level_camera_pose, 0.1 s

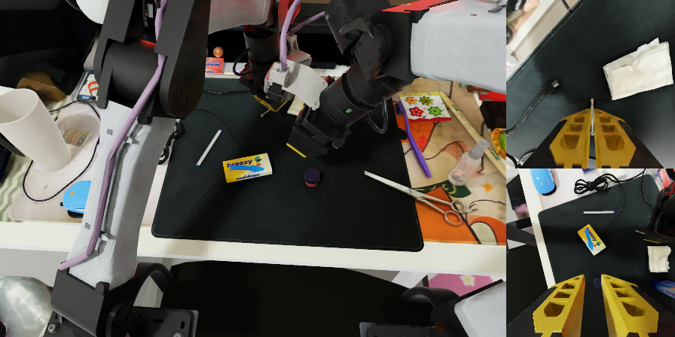R 51 416 353, -50 85 18, 37 2 93, 21. L 17 521 531, 11 99 8, 73 -2 -68, 3. Camera 544, -3 81 58, 100 4 0
R513604338450585518537502593021 L504630383511599508573498432003

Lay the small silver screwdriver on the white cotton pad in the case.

R513604338450585518537502593022 L504624384511599511573499432000
